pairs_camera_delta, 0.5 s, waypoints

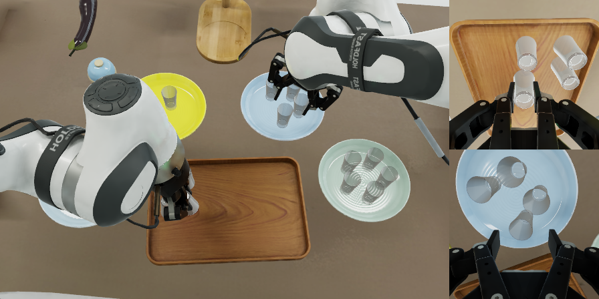R 136 -94 930, -19 48 86, 87 49 -8, 62. L -71 91 837, 18 46 87, -3 -88 47, 27. Camera 850, 2 -49 -87

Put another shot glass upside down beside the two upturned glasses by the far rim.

R: position x=-8 y=+9 z=+18 rotation rx=-0.3 ry=+8.5 rz=-3.8 grip=-1 | L: position x=+5 y=+5 z=+20 rotation rx=-1.3 ry=-10.2 rz=+5.0 grip=-27
